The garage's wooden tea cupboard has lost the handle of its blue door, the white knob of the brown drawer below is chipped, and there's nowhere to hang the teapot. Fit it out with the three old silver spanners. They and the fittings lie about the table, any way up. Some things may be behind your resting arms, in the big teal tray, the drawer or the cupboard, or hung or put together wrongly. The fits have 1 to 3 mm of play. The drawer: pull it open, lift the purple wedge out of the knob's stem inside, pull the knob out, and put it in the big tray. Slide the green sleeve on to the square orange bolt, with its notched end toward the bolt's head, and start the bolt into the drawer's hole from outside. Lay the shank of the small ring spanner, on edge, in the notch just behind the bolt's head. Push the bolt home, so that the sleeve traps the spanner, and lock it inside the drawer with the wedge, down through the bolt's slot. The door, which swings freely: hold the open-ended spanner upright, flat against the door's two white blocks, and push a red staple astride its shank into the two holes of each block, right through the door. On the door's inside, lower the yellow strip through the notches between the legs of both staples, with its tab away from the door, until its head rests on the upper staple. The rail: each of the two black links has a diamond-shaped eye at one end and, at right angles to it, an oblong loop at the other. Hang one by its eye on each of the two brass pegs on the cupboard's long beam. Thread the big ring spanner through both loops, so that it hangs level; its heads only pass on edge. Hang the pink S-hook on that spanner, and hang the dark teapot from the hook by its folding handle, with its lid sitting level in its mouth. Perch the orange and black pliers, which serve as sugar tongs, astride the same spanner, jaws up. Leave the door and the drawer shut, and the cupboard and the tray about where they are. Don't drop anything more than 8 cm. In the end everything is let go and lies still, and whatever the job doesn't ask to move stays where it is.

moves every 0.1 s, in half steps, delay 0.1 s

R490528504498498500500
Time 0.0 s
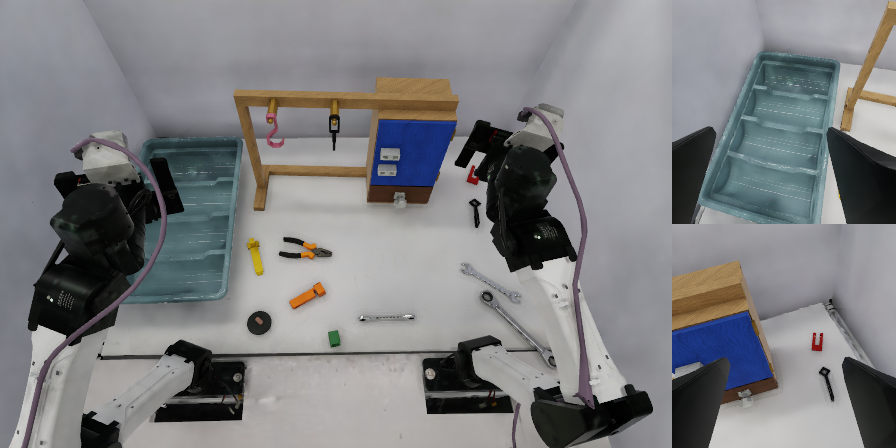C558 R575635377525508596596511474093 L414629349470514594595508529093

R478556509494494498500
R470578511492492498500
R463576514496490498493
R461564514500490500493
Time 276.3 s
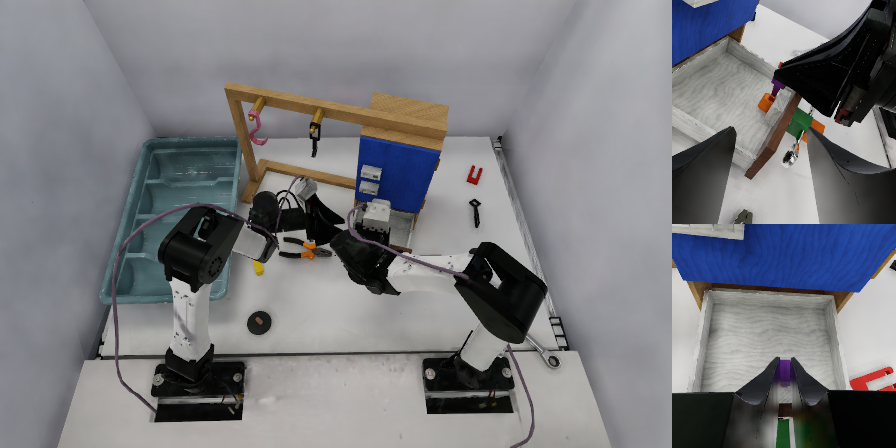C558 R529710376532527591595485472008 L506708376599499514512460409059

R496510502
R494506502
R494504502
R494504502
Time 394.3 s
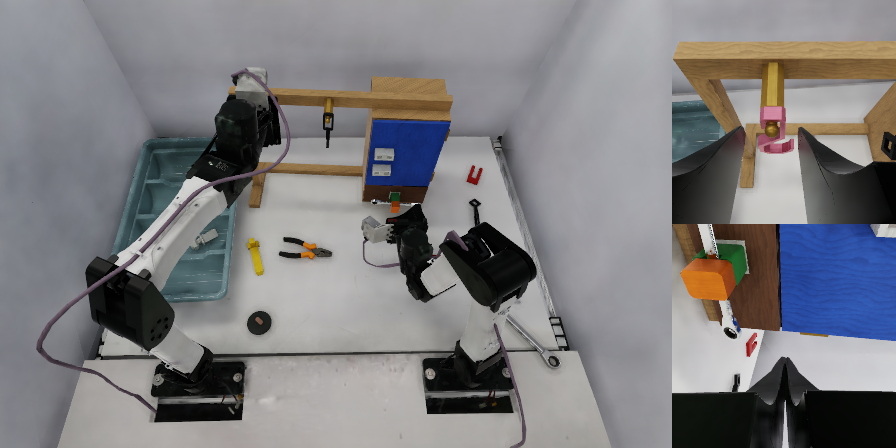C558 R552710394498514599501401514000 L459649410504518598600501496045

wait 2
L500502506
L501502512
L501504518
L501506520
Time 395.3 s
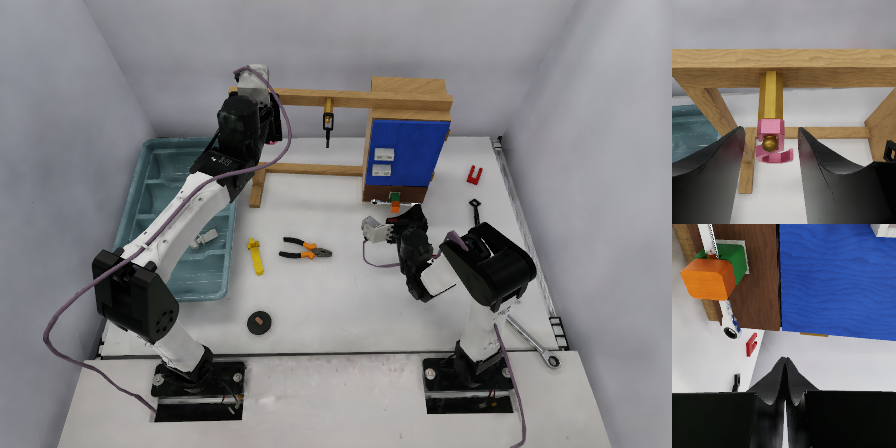C558 R552710394498514599501401514000 L460650413504518598600501496045

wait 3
L498500500500500498460
L500500500500500498460
L500500500500500498467
L500500500500500500480
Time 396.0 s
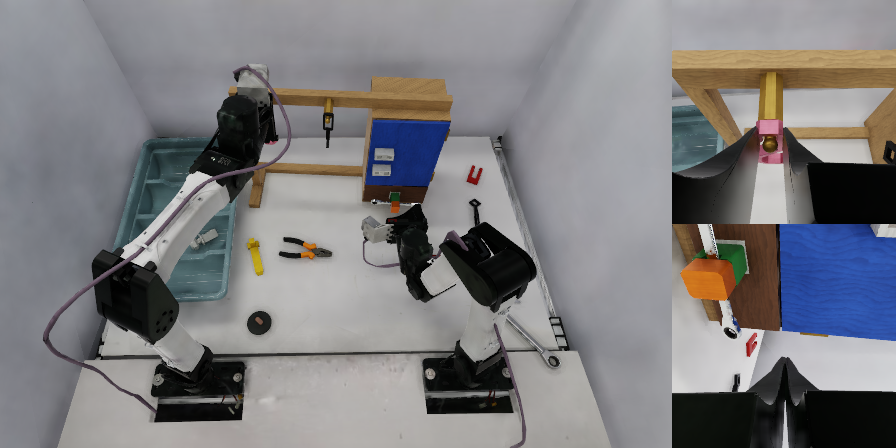C558 R552710394498514599501401514000 L459650413504518598600501496020

L500500500500500500480
L500500500500500498480
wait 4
L500494498
L500488498
L500486498
L500482498
L500486498
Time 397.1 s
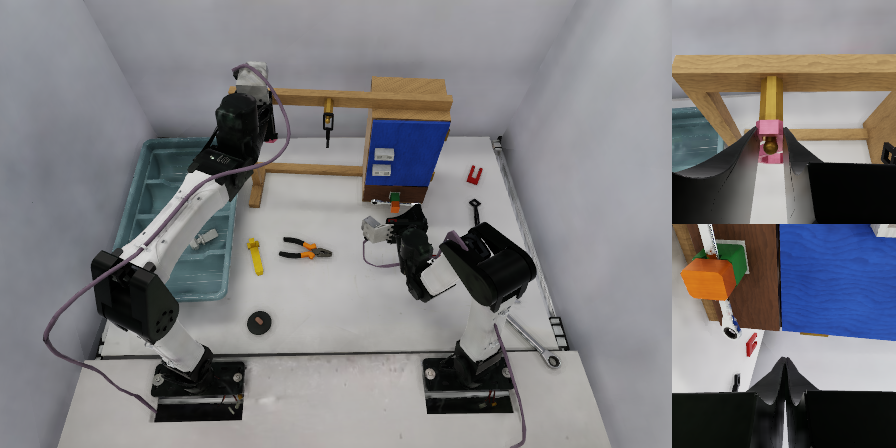C558 R552710394498514599501401514000 L459648413504517598600501495020

L500490498
L500492498
L500492498
L500496498
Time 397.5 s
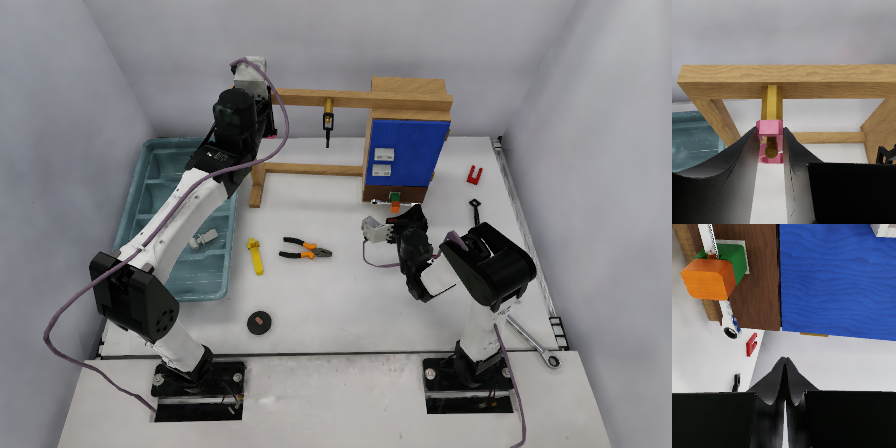C558 R552710394498514599501401514000 L459645413505516599600500495020

L500498494
L499502488
L499504482
L499504478
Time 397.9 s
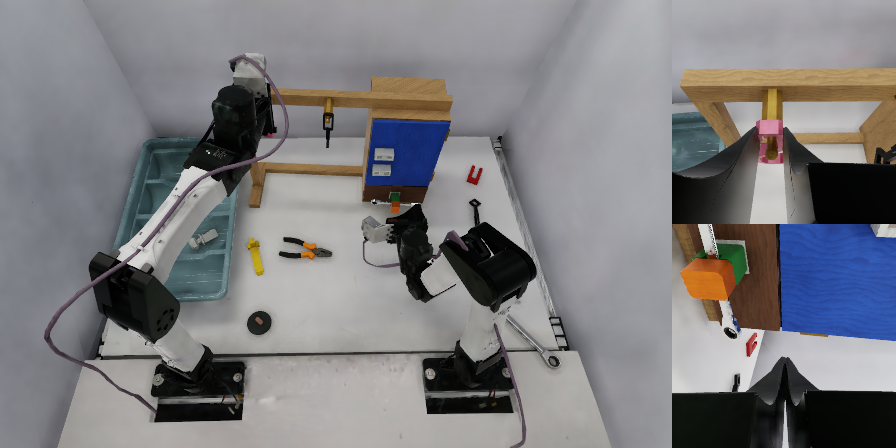C558 R552710394498514599501401514000 L459643413505516599600500495020

L499504476
L499504470
L498504464
L496504464
L495508468
L493510474
L495512478494496502490
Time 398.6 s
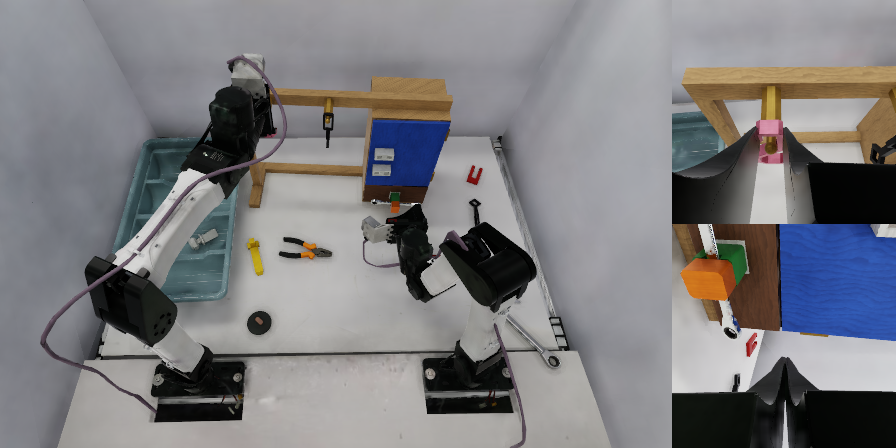C558 R552710394498514599501401514000 L460642411506516599600500494020

L495512478496496502490
L495512478496496502490
L493512478494496502490
L495512478496496502490
L493512478496496502490
L493512480496496502490
L495512480496496502490
L495510480496496502490
L495510480496496502490
L495512480496496502490
L495512480496496502490
L495510480496496502490
L493510480496496502490
L495510480496496502490
L495510480496496502490
L495510480496496502490
L495510480496496502490
L495510480496496502490
L495510482
L493508486
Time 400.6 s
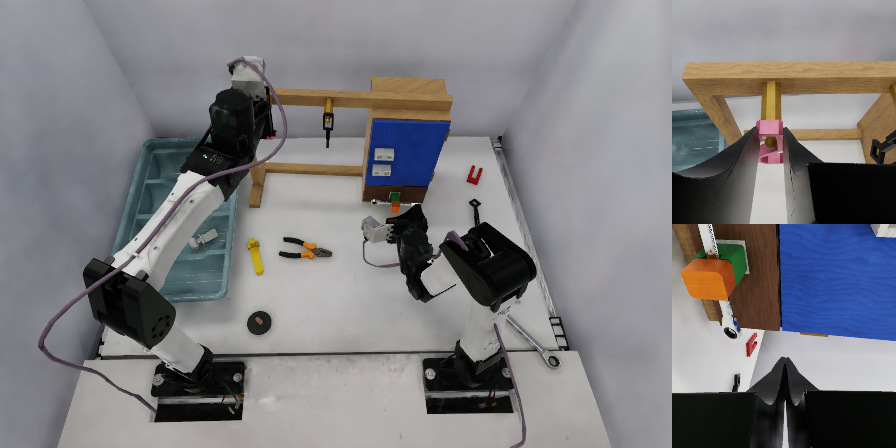C558 R552710394498514599501401514000 L460643410506516599600500494020

L496508494
L496508498
L496508500
L496508500
L495510470
L493512442496498500490
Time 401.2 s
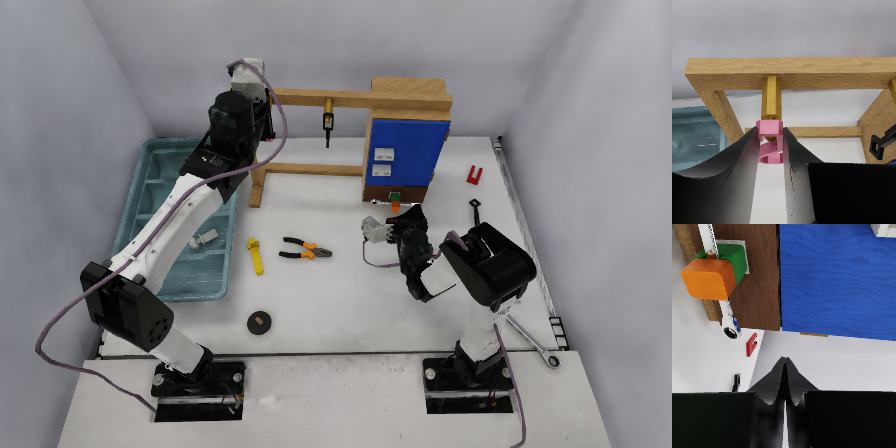C558 R552710394498514599501401514000 L459643408505517598600500495020

L499532428484498501490
L507540430474498499490
L513566445462496498490
L516600455450496498490
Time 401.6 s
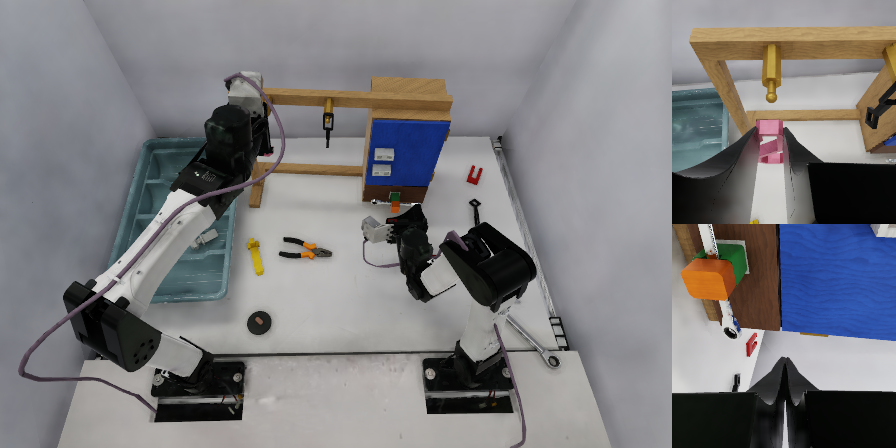C558 R552710394498514599501401514000 L459645398505522597600501495020

L513586469456496500490
L515584469456496498490
L521584469454496498490
L519570473462496498490
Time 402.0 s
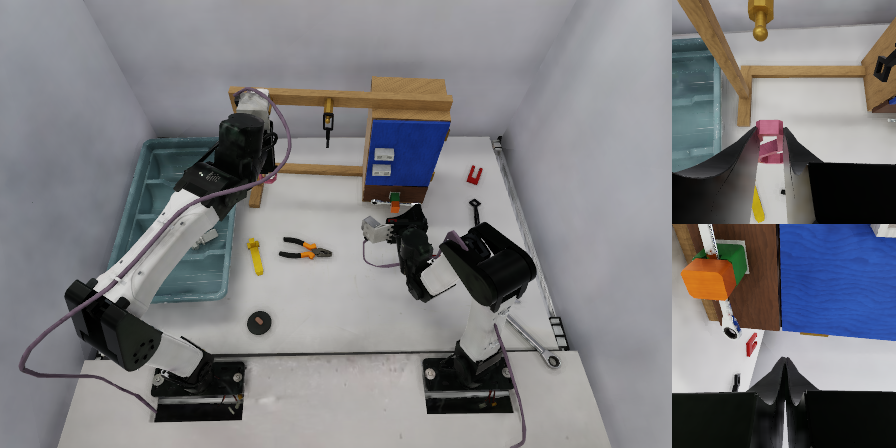C558 R552710394498514599501401514000 L461657392504541591600500496020

L523578469458498498490
L522584465454498498490
L523570471460498498490
L526576467456500496490
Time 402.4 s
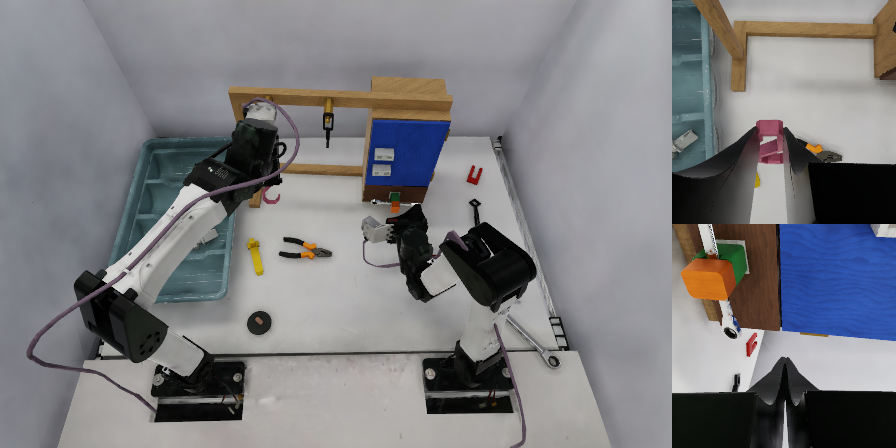C558 R552710394498514599501401514000 L462667387501557582600501498020

L526584461454500496490
L524570465460500496490
L526576461456500496490
L530580459452498494490
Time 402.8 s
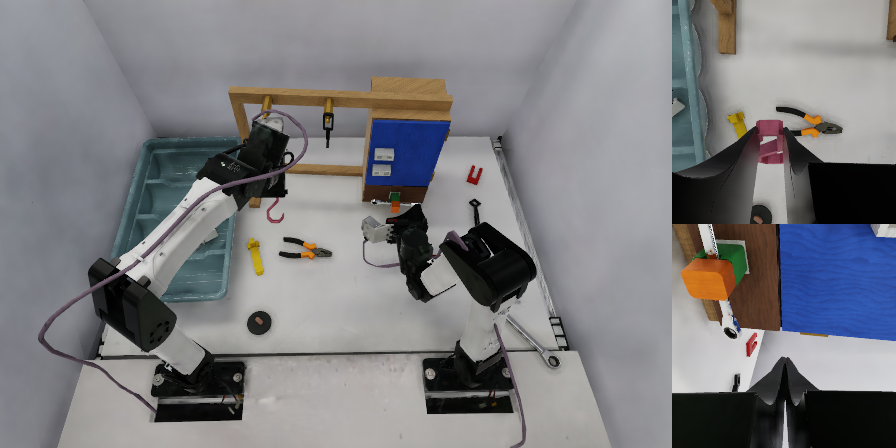C558 R552710394498514599501401514000 L464677382500571570600501499020

L526566465460498494490
L528576459456498496490
L528582453452500496490
L524568459458500496490
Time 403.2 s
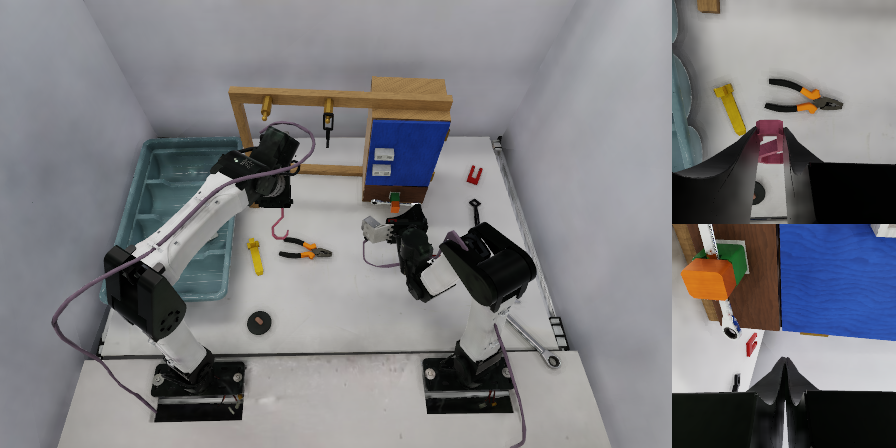C558 R552710394498514599501401514000 L466686378500582557600499500020

L526576455454500496490
L526578451452498496490
L524564457458498496490
L526574453452498498490
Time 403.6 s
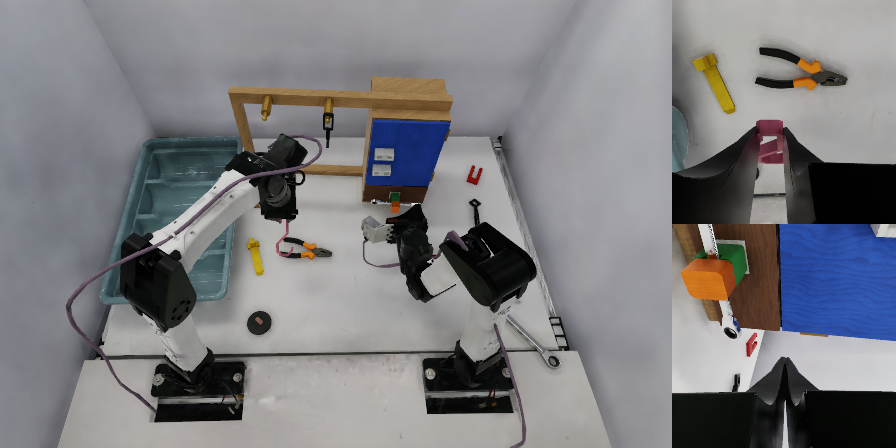C558 R552710394498514599501401514000 L469696373501591541600499500020

L526576449450498496490
L524562455456498498490
L524570449452498498490
L523572443450496498490
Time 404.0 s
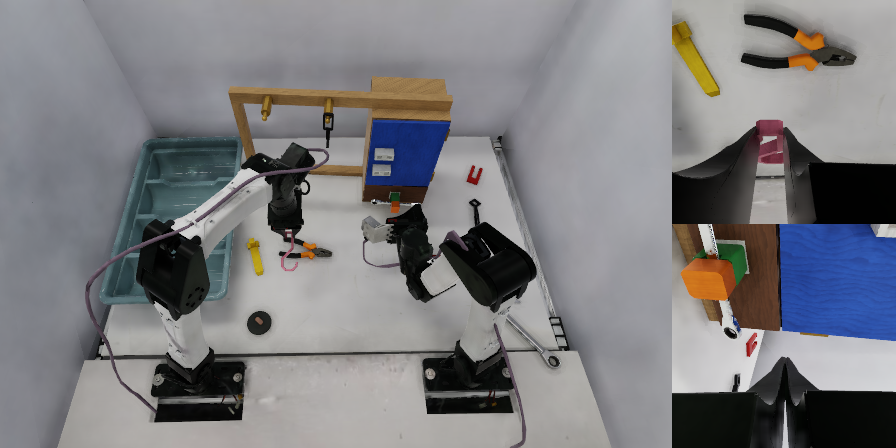C558 R552710394498514599501401514000 L471706368500597524600499501021

L522560451456496498490
L523568445450496498490
L523572439446496497490
L519560445454498498490
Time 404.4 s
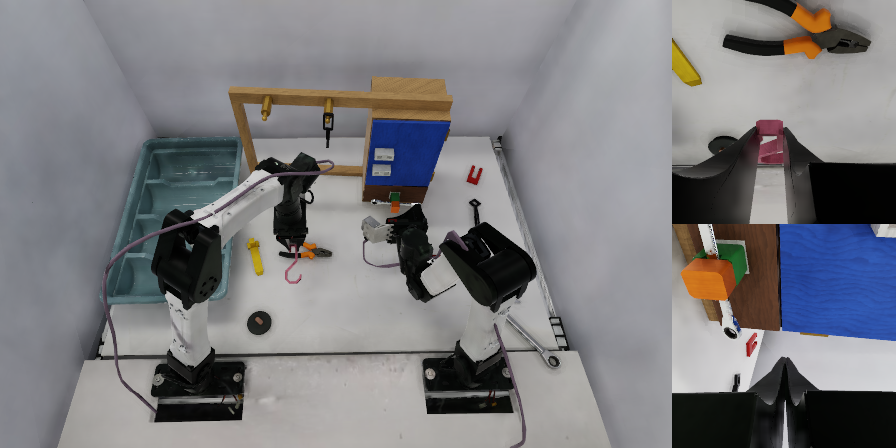C558 R552710394498514599501401514000 L473715363500600507600500502021

L518562449458498498490
L514556455464496498490
L512552459468496499490
L508558464472496501490
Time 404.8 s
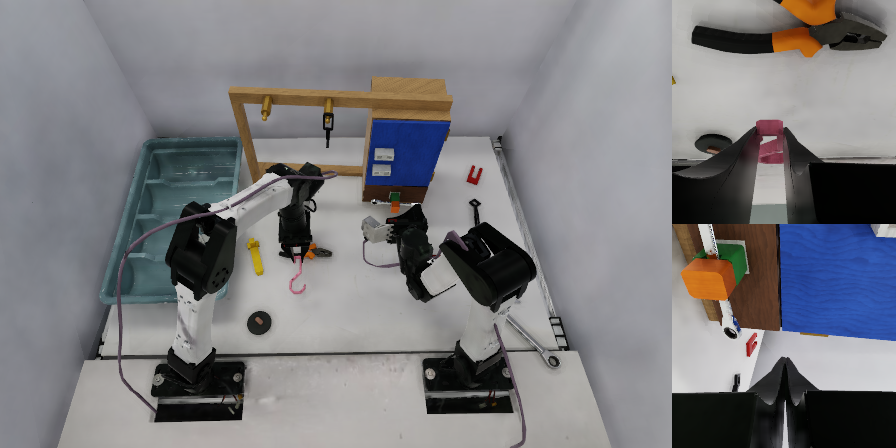C558 R552710394498514599501401514000 L475723360501600494600499503021

L504556466478498501490
L501552468480498501490
L501546472482498501490
L503542476484498501490
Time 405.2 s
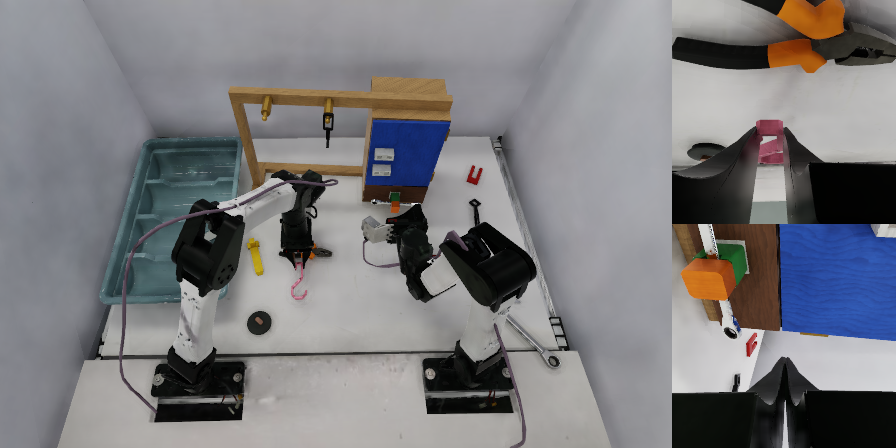C558 R552710394498514599501401514000 L476728358502599490600499503021

L501540474484498501490
L499540472482498503490
L499538472482498503490
L499538472482498503490
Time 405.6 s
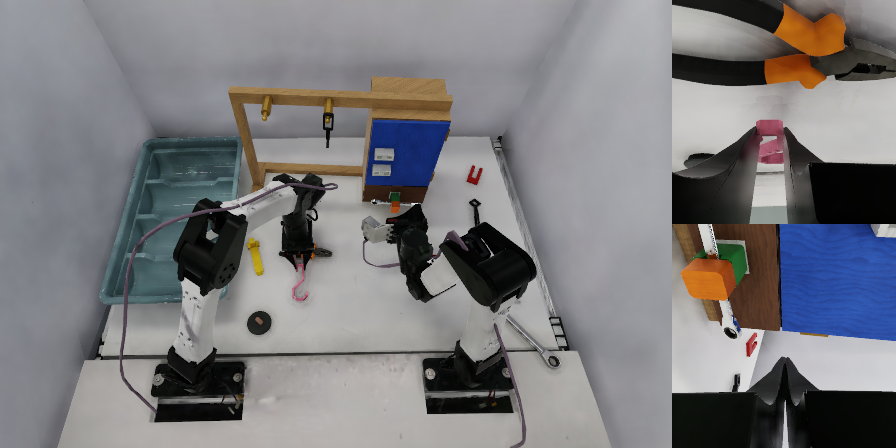C558 R552710394498514599501401514000 L476732359502600490600498503021

L499532470482498503490
L497526470482498503490
L499520470482498503490
L497520468482498503490
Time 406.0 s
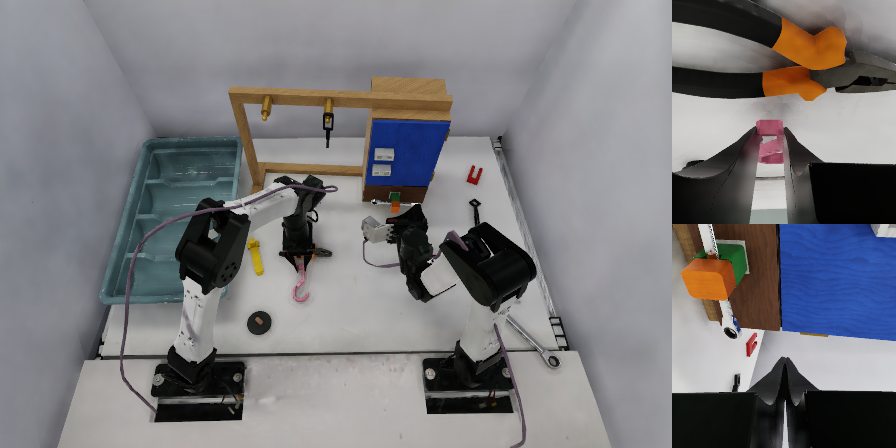C558 R552710394498514599501401514000 L476734359502600491600498503021

L497520468482498503490
L497520468482498503490
L497518468482498503490
L497518468482498503490
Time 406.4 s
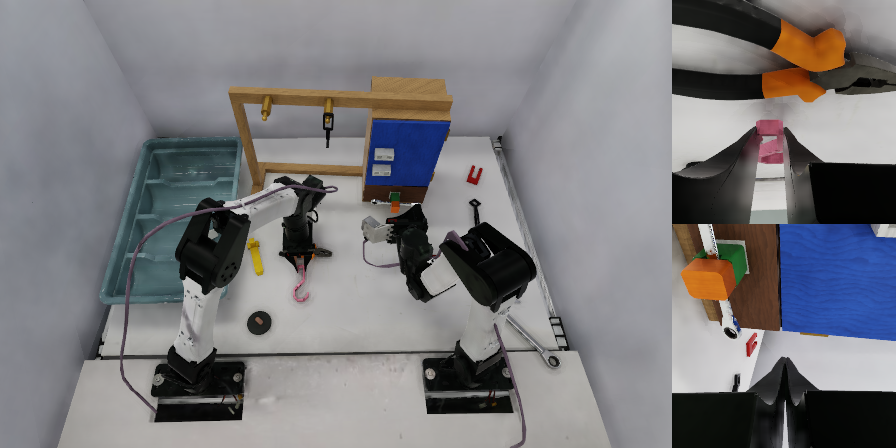C558 R552710394498514599501401514000 L476734359502600491600498503021

L497518468480498503490
L496518466480498503490
L496518466480498503490
L497518468480498503490
L497518468482498503490
L497518468482498503490
L497518468482498503490
L495518468480498505490
L495518468480498505490
L495516470482498505490
L497510472486498503490
L497508476486498503490
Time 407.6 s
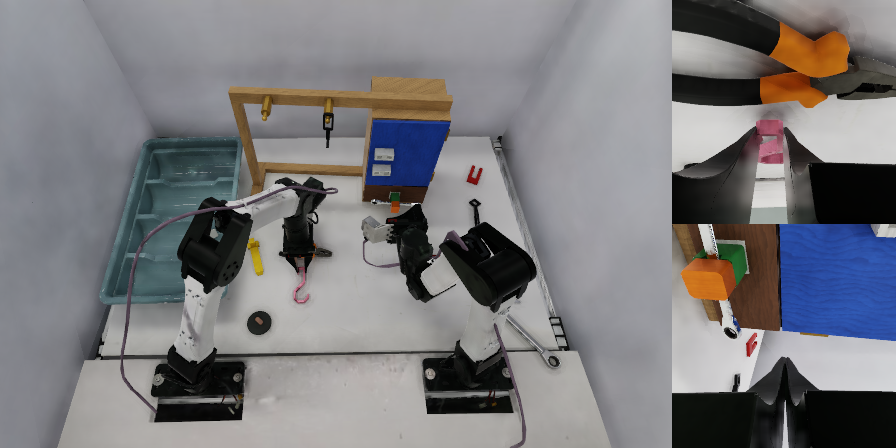C558 R552710394498514599501401514000 L477735359502599489600498503020

L497508476486498503490
L495508476486498503490
L497508476488498503490
L497508476488498503490
L497508476488498503490
L495506476488498503490
L495506476488498503490
L495506480488498503490
L497506482490498502490
L497506482490498502490
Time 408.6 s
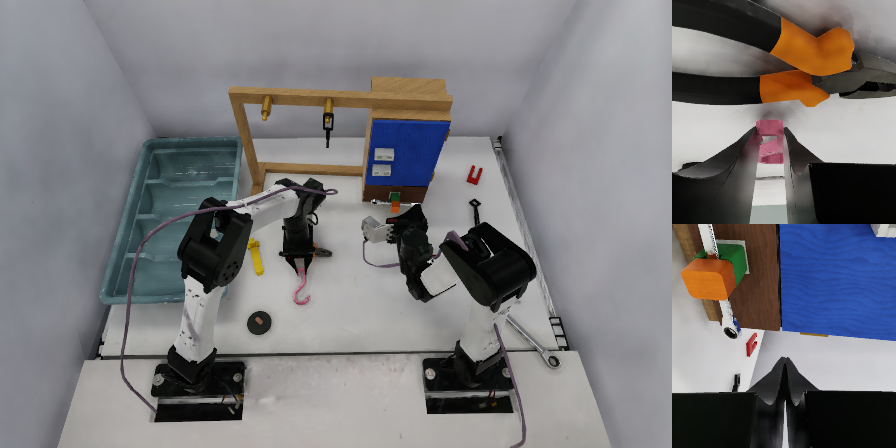C558 R552710394498514599501401514000 L477736358503599487600498504021

L497506482490498502490
L497506482490500502516
L495506482490500502516
L495504484490500502515
L495504486492500502500
L495506488492500504500
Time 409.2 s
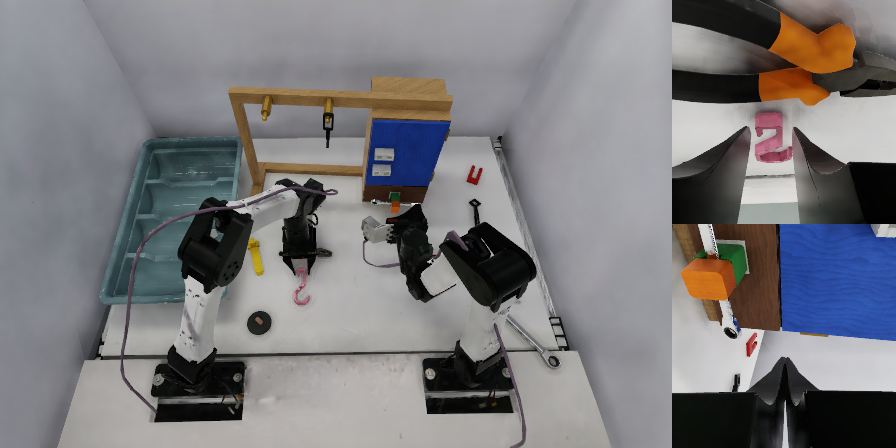C558 R552710394498514599501401514000 L477735357503599486600498504035

L495506488492500502500
L496506490492500502500
R480488499503500516514 L496486492494500502500
R460476498505500532507 L496468494494500502500
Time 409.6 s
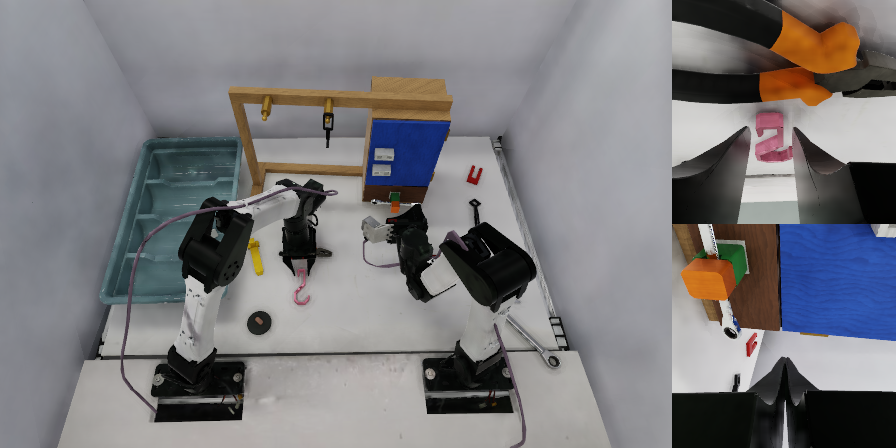C558 R552710394498514599501401514000 L477736357502599486600498504035

R444466499508500544507 L492438496498500502500
R436456503510502550500 L492412502
R454454506510504542500 L492414504506500500500
R460454504508506544500 L474406499518500497500
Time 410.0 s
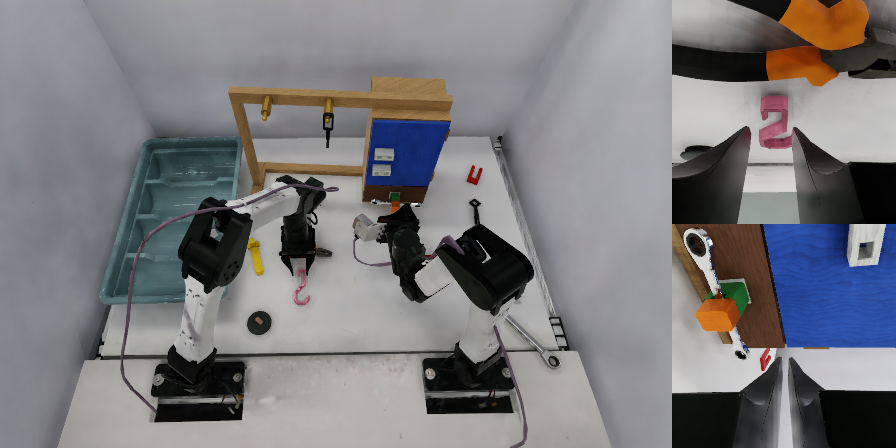C558 R543708393493511599516402512005 L476731355501599483600500504035

R460458502506508544500 L454404492530502499500
R462460502506506540500 L451420490528502501500
R456454502508506542507 L442424491536504500500
R458456502508506544507 L436436497538504502500
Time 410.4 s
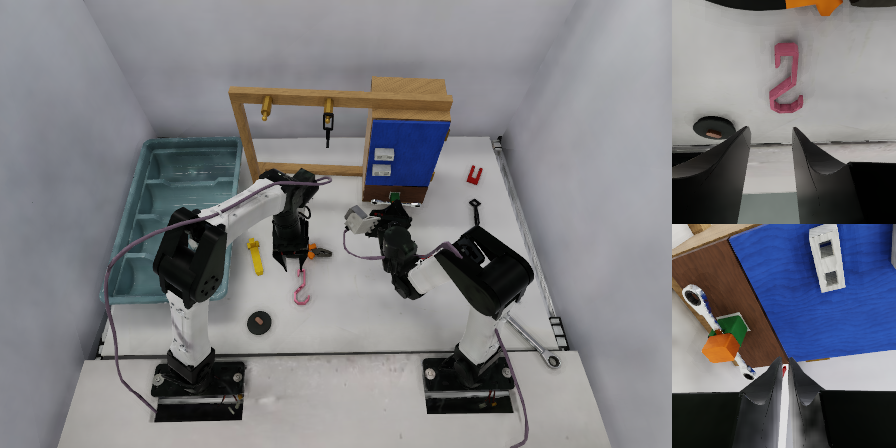C558 R537704393492508599534406510006 L472719353504600493600497504035

R464458502508506538505 L436452497534504504500
R458454502508506542500 L434442505540504504500
R458454502508506544500 L434436509544504502500
R462456502508506540500 L438450507538504504500
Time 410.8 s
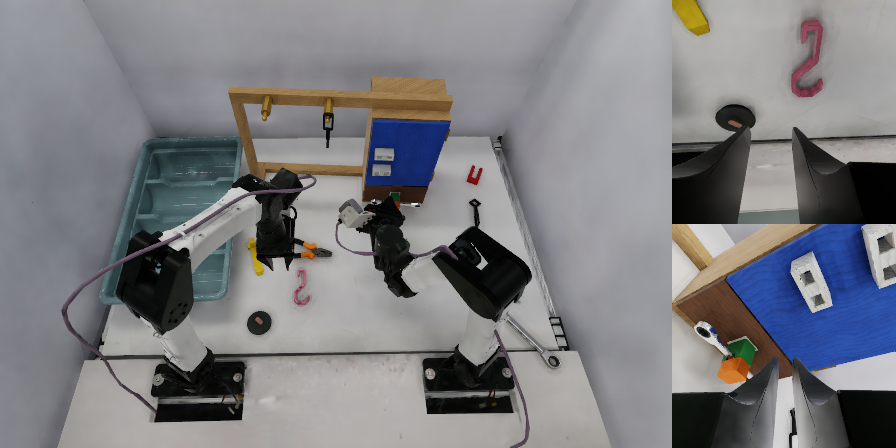C558 R531701394492504600549413507012 L465711349504600507600496502035

R458456500508506542507 L434442507542504504500
R456458500508506544507 L432440507544506504500
R462462500506506538505 L438450507538504506500
R456464500506504540500 L434442507542504506500
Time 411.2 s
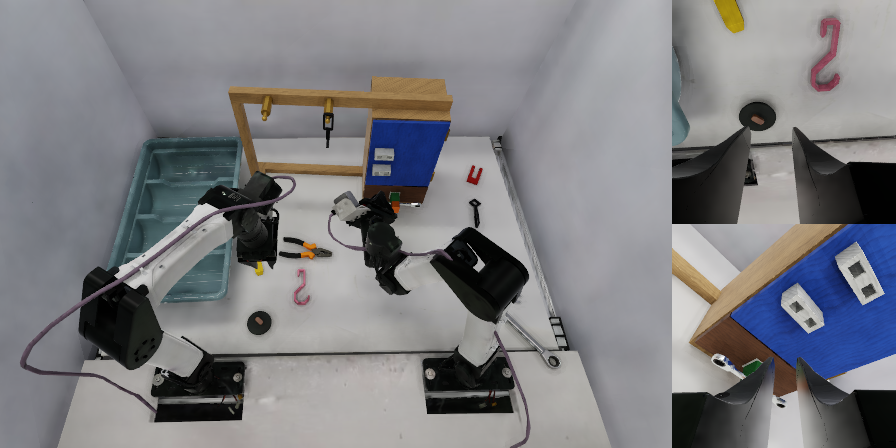C558 R524696394492498600565424503019 L457703346506597524600494500035

R456468500504504542500 L432438507544504506500
R460474502504504536500 L438450507538504506500
R454474502504504538507 L434442505542504506500
R454478500504504538507 L434438505544504508500
